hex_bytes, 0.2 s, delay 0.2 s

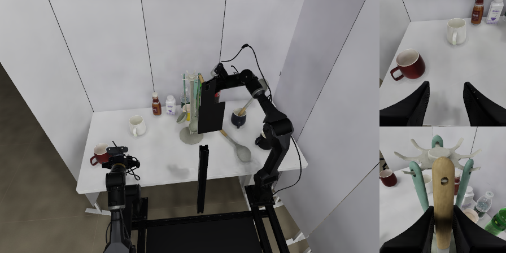R 69 676 929, -82 46 34, 38 -1 92, 21. L -296 837 629, -17 52 84, 99 9 14, 43. Camera 1044, 0 71 70, 100 0 0

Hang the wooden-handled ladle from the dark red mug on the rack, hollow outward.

7FA7F682E7F482E7F4FFF8008008008008008008FB
